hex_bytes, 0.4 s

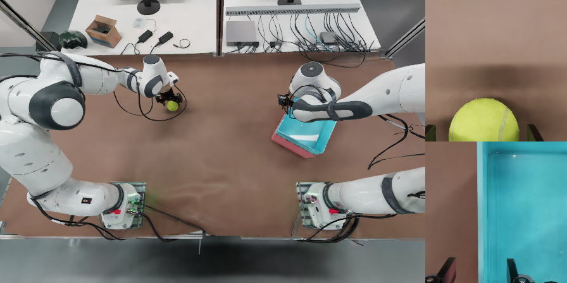R 407 820 475, 17 98 10, 83 -9 -55, 51. L -269 900 561, 0 100 -2, 100 0 -1, 85. Camera 939, -2 94 33, 100 2 0

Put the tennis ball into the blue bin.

80C8049027F06C67FA6587FA80385F800800800000
